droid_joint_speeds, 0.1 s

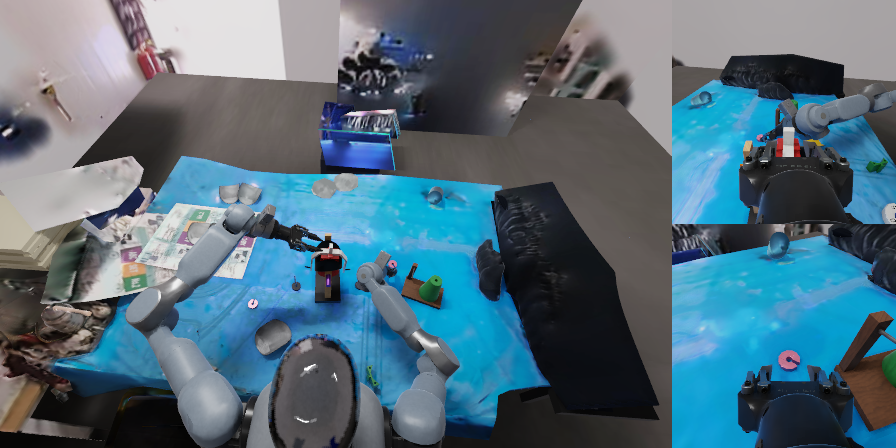R joints -19 67 -17 78 86 -17 78, 669 -259 41, 58 -40 -71, -57 -82 0, 55. L joints -19 -42 40 -78 -54 26 66, 559 46 331, 5 -87 -49, -100 -8 4, 43. Camera -56 -20 1242, 62 1 -79, 6 -100 3

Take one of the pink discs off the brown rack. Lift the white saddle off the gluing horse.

[0.07, 0.08, -0.02, -0.34, -0.06, 0.05, -0.19, 0.46, 0.01, -0.10, 0.03, 0.03, 0.01, 0.00, -0.10, 0.57]
